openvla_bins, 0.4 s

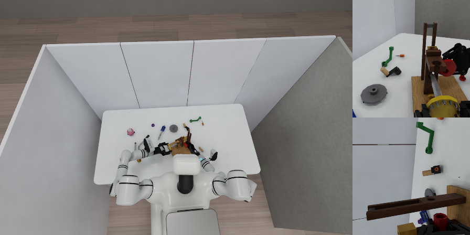R 82 192 1348, -55 -58 61, 10 68 73, 20. L -57 219 1330, 78 -9 62, 43 80 -43, 55. Camera 1356, 1 -48 -88

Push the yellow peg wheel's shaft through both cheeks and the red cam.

123 118 134 128 128 128 0 129 127 129 128 128 128 55
